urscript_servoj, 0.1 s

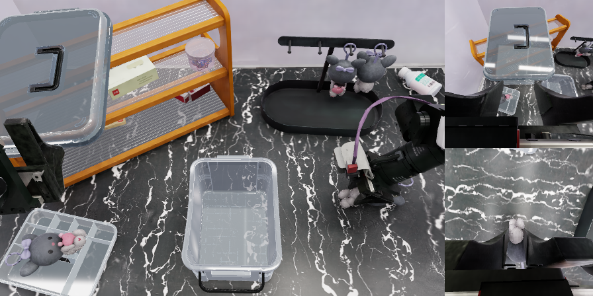R joints 1 112 75 -57 -40 -99, 340 -222 39, -5 64 -76, 99 13 4, 32. L joints -32 45 72 -48 -35 -13, 226 268 359, 95 9 -28, 9 -100 0, 69. Camera 4 0 705, 56 7 -83, 4 -100 -6
servoj([0.0107, 1.9483, 1.3110, -0.9975, -0.7067, -1.7309]) # right
rq_move(168) # right
servoj([-0.5609, 0.7792, 1.2566, -0.8431, -0.6150, -0.2186]) # left
rq_move(63) # left

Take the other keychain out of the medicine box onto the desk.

servoj([0.0189, 1.9437, 1.2964, -0.9900, -0.7578, -1.7360]) # right
rq_move(255) # right
rq_move(175) # left
